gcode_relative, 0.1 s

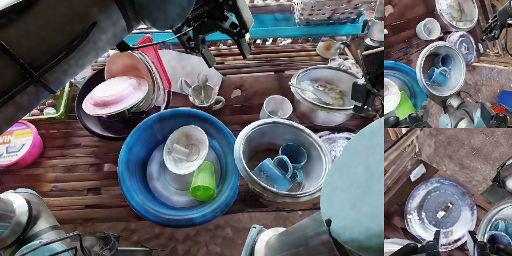R 430 -423 246, -42 -13 -90, -60 79 17, 41. L 390 -52 437, -29 -54 -79, -25 -76 60, 75. Camera 66 -17 768, 46 6 -89, 8 -100 -3

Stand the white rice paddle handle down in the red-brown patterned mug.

T1 G91 G1 X20.6 Y14.3 Z-7.5 A1.4 B0.0 C5.5 S42.4
T2 G91 G1 X0.0 Y0.0 Z0.0 A0.0 B0.0 C0.0 S74.7
